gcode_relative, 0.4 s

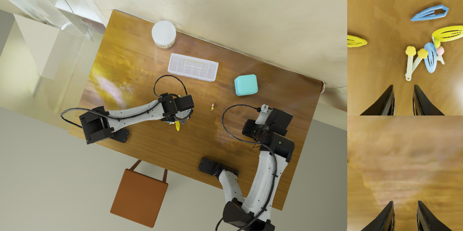R 249 -318 165, 21 -1 -98, -1 -100 1, 27. L 195 39 64, -2 0 -100, -96 -26 2, 23. Camera 157 -3 942, 3 2 -100, 34 -94 -1

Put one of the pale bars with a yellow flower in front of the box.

T1 G91 G1 X-0.1 Y-2.6 Z0.8 A-0.1 B0.0 C-0.1 S27.3
T2 G91 G1 X-2.8 Y-1.7 Z-7.8 A-0.1 B-0.1 C0.0 S22.0
